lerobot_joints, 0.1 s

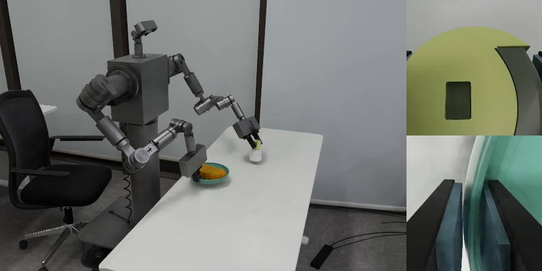R joints 134 -91 25 88 42 -92 86, 344 -121 51, 5 24 -97, 24 94 25, 7. L joints -114 -73 144 -101 -7 68 -37, 542 263 111, 59 -23 -77, -37 -93 0, 46. Camera 951 -1673 877, -33 88 -34, 94 35 0
{"right_j1.pos": 133.7, "right_j2.pos": -90.5, "right_j3.pos": 24.7, "right_j4.pos": 88.2, "right_j5.pos": 42.1, "right_j6.pos": -91.6, "right_j7.pos": 85.6, "right_grip.pos": 8, "left_j1.pos": -114.4, "left_j2.pos": -72.6, "left_j3.pos": 144.0, "left_j4.pos": -101.2, "left_j5.pos": -7.2, "left_j6.pos": 68.4, "left_j7.pos": -36.7, "left_grip.pos": 56}

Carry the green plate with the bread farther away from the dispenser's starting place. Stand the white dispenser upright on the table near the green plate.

{"right_j1.pos": 134.7, "right_j2.pos": -83.9, "right_j3.pos": 28.6, "right_j4.pos": 88.3, "right_j5.pos": 45.8, "right_j6.pos": -90.2, "right_j7.pos": 79.0, "right_grip.pos": 0, "left_j1.pos": -114.9, "left_j2.pos": -77.5, "left_j3.pos": 147.9, "left_j4.pos": -100.5, "left_j5.pos": -5.2, "left_j6.pos": 69.7, "left_j7.pos": -37.0, "left_grip.pos": 42}
